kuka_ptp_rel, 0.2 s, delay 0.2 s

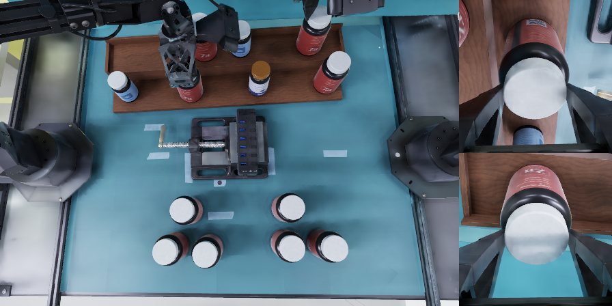R joints -45 11 -1 -1 80 -142, 289 -181 175, -1 0 -100, -13 99 0, 49. L joints 29 11 7 -1 72 24, 186 118 127, -1 2 -100, -100 -7 1, 47. Camera -133 4 676, 22 3 -97, -1 -100 -3

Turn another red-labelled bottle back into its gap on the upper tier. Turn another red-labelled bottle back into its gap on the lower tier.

R: GRIP(35.2)
L: GRIP(34.7)
